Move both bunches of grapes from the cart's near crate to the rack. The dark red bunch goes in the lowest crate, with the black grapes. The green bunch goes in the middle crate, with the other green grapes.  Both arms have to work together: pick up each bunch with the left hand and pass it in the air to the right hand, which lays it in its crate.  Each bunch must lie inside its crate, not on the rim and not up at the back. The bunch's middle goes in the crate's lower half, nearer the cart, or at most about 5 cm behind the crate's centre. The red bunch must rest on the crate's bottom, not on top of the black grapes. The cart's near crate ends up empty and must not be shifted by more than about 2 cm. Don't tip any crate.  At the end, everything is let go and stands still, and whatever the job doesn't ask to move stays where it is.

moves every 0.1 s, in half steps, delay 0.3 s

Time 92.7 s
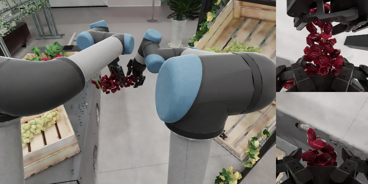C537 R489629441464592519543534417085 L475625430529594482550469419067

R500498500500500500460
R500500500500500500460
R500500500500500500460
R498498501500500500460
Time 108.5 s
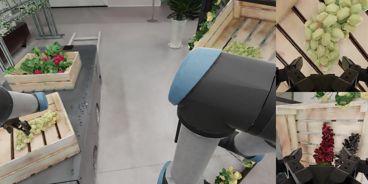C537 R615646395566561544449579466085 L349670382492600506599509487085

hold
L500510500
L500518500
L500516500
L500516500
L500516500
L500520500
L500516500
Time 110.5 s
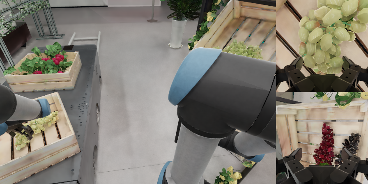C537 R615646395566561544449579466085 L349679382492600506599509487085

L500508500
L500508500
L500508500
L500508500
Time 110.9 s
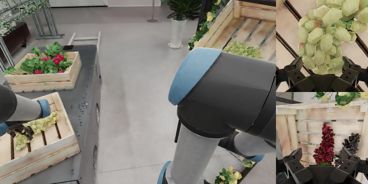C537 R615646395566561544449579466085 L349680382492600506599509487085

L500508500
L499506498
L499506498
hold
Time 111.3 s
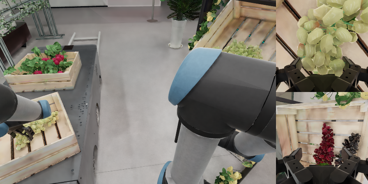C537 R615646395566561544449579466085 L348681382492600506599509487085

hold
hold
hold
L500500500498500501460
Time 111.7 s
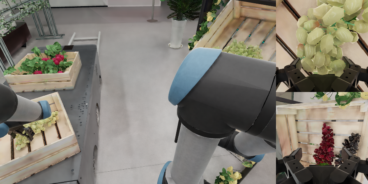C537 R615646395566561544449579466085 L348681382492600506599509487085

L500500500498500501460
L500498500500500500460
L501498502500500500460
L501500502500500500460
L500500500500500500460
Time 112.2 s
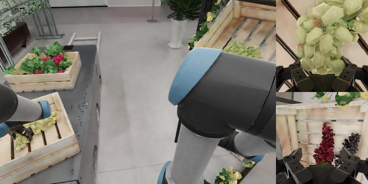C537 R615646395566561544449579466085 L348681382492600505599509487073

hold
hold
hold
hold
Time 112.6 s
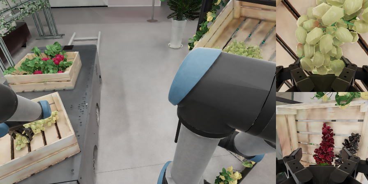C537 R615646395566561544449579466085 L348681382492600505599509487074

L500474500
L502446499
L503408501
L501388502
L499374504
L499374504
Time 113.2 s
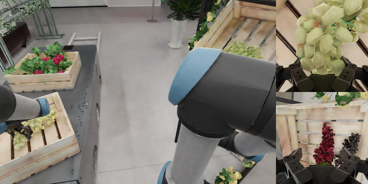C537 R615646395566561544449579466085 L349676382492600505599508487073

L504374505
L508374506
L525378513
L540382519
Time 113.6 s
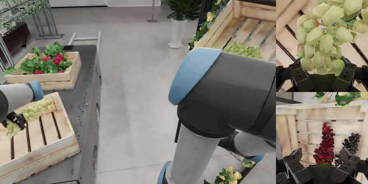C537 R615646395566561544449579466085 L349655382492600504599508487073

L532424515
L513462508
L501490502
L501492502
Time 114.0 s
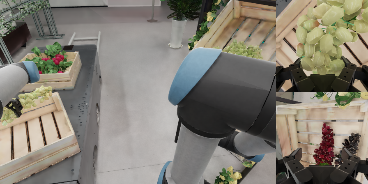C537 R615646395566561544449579466085 L354635383493600504599508487073

L501492502
L501492502
L501494502
L500496500
hold
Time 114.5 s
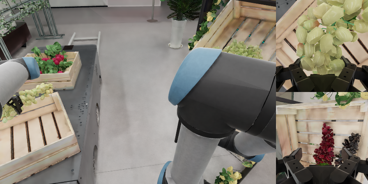C537 R615646395566561544449579466085 L354633384492600505599508487073

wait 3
L513492513500502500490
L549472547499508498490
L605442590499518496490
L665416621496528495490
L717396632496536493490
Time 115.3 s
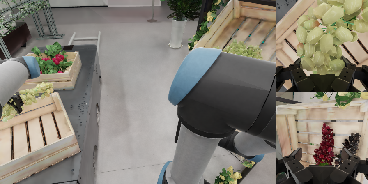C537 R615646395566561544449579466085 L356631385492600505599509486073

L757384621494540494490
L674426570496526495490
L685424548494526496490
L712412531494530496490
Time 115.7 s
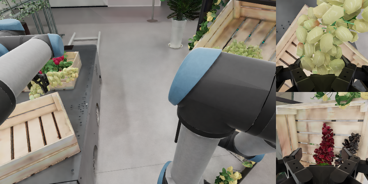C537 R615646395566561544449579466085 L387615406496600504595505468073

L685424527495526497490
L665434504495524497490
L661436490495522497490
L685426481495526497490
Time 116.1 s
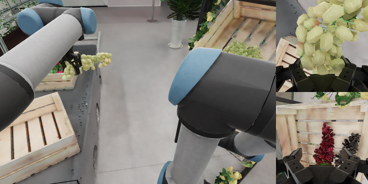C537 R615646395566561544449579466085 L425598416499600502587502451073

L614456482496516499490
L549484490497508499490
L513500500
L501506502
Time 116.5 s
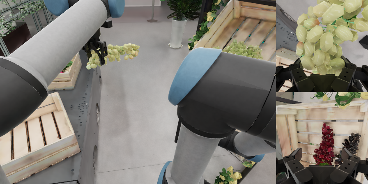C537 R615646395566561544449579466085 L454585414501600500579499439073

L501504502
L500504500
L500504500
hold
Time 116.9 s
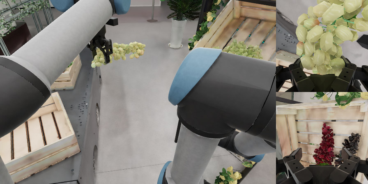C537 R615646395566561544449579466085 L458584413501600499578499437073

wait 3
R488492514501494502500
R453468555503476501500
R394432609506450498500
R327390650511426496500
R263354658515408495500
R332394598511438496500
R297378575511432494500
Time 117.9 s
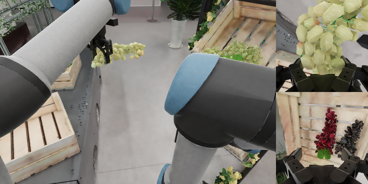C537 R603638407556560557457580458085 L458584413501600499578498437073

R246346552515420493500
R276364540513430496500
R279364499515432495500
R264350466517428495500
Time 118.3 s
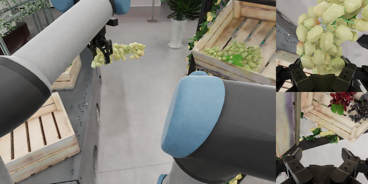C537 R565616427524554581481584449085 L458584413501600499578498437073

R296368467517438495500
R336388448514450498500
R361402440514456498500
R364400436514456498500
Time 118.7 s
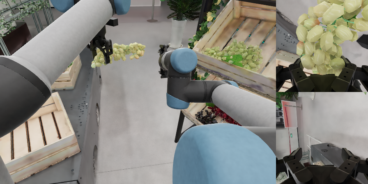C537 R520589427484545588508589456085 L458584413501600499578498437073

R442456468506482498500
R487486492
R500494500
R502494499
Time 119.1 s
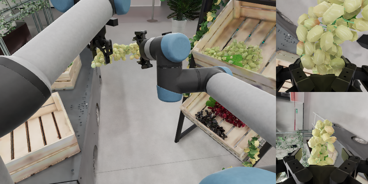C537 R496573417462539584520592466085 L458584413501600499578498437073

R502494499
hold
hold
hold
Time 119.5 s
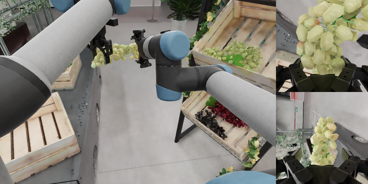C537 R495572417461539583520592466085 L458584413501600499578498437073

R492508521
R473532567497502503500
R454560607494504506500
R456562598494506506500
R474536550497504503500
R492510513
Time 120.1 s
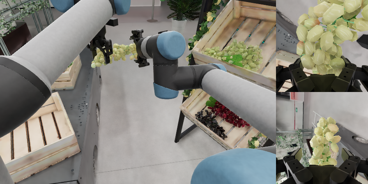C537 R493575424462540583519592465085 L458584413501600499578498437073

hold
hold
hold
R498498501501498502460
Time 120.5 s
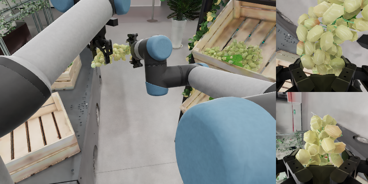C537 R488581433463541583516591463085 L458584413501600499578498437073

R498498501501498502460
R500500500500500500460
R500500500500502500460
R500500500500500500460
R500498500500500500460
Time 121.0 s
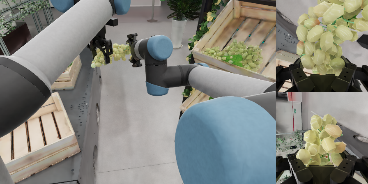C537 R488581433462540583516592463064 L458584413501600499578498437073

R500498500500500500460
R500498500500500500460
hold
hold
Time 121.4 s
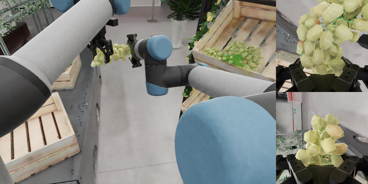C537 R488581433462540583516591463057 L458584413501600499578498437073

hold
hold
L500500500501500502514
L500498500501500502512
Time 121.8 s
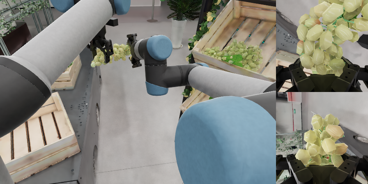C537 R488581434462541583516591463056 L458584413501600499578498437073

L500498500500500500512
L500498500500500500508
L500496500
L501494502
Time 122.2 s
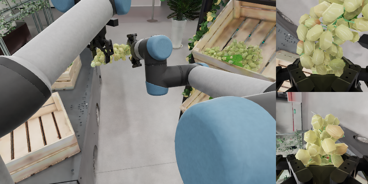C537 R488581433462540583516591463056 L458584413501600499578499437081

L501474502
L501454502
L500418500
L500398500
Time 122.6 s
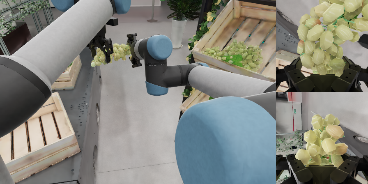C537 R488581433462540583516591463056 L457584413500600499578499437085

L501380502
L499376503
L499420503
L498468501
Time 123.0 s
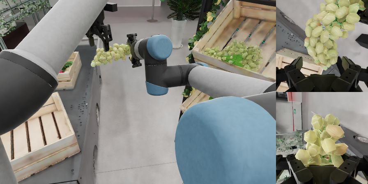C537 R488581433462540583516591463056 L458568414500600499578499437085

L500500500
hold
hold
R506502500498504501490
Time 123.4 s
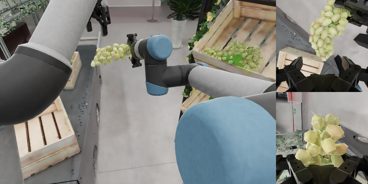C537 R488581433462540583516591463056 L457556414500600499578499437085

R528502502492512502490
R558504504485526507490
R591504502480540511490
R619506498476552512490
R644506485475564512490
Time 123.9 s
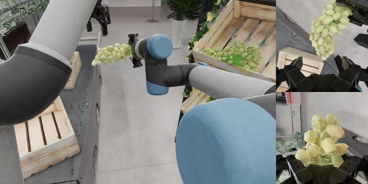C537 R491581434466543584513590459056 L457556414500600499578499437085

R665506470473574515490
R679502449475582514490
R687496429479588513490
R690490405484592509490
